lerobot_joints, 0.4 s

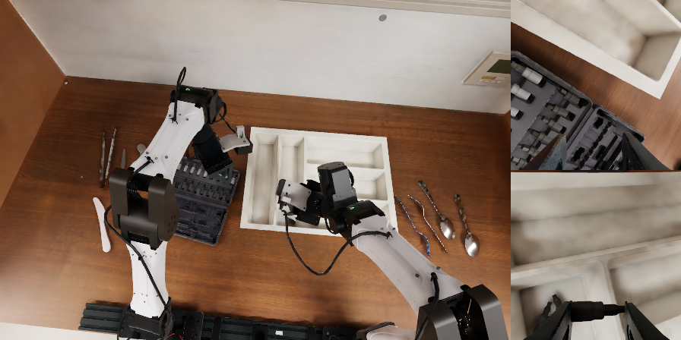R joints 23 90 51 -17 -18 -55, 333 -50 105, 37 50 -78, 93 -21 31, 34. L joints -9 127 116 -91 21 52, 370 136 131, -26 -33 -91, -80 -46 40, 36. Camera 58 35 845, 43 3 -90, 10 -99 2
{"right_j1.pos": 23.1, "right_j2.pos": 89.6, "right_j3.pos": 51.4, "right_j4.pos": -16.9, "right_j5.pos": -18.1, "right_j6.pos": -54.8, "right_grip.pos": 36, "left_j1.pos": -9.2, "left_j2.pos": 126.5, "left_j3.pos": 115.9, "left_j4.pos": -91.3, "left_j5.pos": 20.6, "left_j6.pos": 52.5, "left_grip.pos": 38}

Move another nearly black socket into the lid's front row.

{"right_j1.pos": 23.5, "right_j2.pos": 85.0, "right_j3.pos": 39.1, "right_j4.pos": 8.1, "right_j5.pos": -28.4, "right_j6.pos": -33.5, "right_grip.pos": 30, "left_j1.pos": -13.3, "left_j2.pos": 126.1, "left_j3.pos": 115.6, "left_j4.pos": -90.8, "left_j5.pos": 34.8, "left_j6.pos": 30.3, "left_grip.pos": 38}
